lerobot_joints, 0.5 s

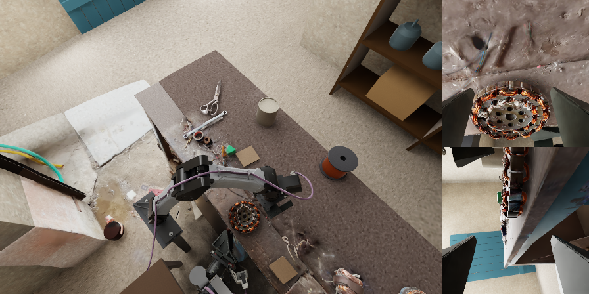R joints 91 138 40 77 79 105, 152 70 11, 98 20 -7, -5 -11 -99, 86. L joints -36 121 95 -50 -3 -22, 346 56 53, 23 -9 -97, -24 -97 3, 87. Camera 33 -31 972, 34 38 -86, 74 -67 0
{"right_j1.pos": 91.3, "right_j2.pos": 137.7, "right_j3.pos": 40.1, "right_j4.pos": 76.6, "right_j5.pos": 78.7, "right_j6.pos": 104.6, "right_grip.pos": 99, "left_j1.pos": -35.7, "left_j2.pos": 121.4, "left_j3.pos": 95.3, "left_j4.pos": -50.4, "left_j5.pos": -3.4, "left_j6.pos": -22.1, "left_grip.pos": 100}

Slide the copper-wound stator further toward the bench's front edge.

{"right_j1.pos": 92.2, "right_j2.pos": 139.1, "right_j3.pos": 41.7, "right_j4.pos": 75.5, "right_j5.pos": 82.2, "right_j6.pos": 107.9, "right_grip.pos": 100, "left_j1.pos": -35.7, "left_j2.pos": 121.4, "left_j3.pos": 95.3, "left_j4.pos": -50.4, "left_j5.pos": -3.4, "left_j6.pos": -22.1, "left_grip.pos": 100}
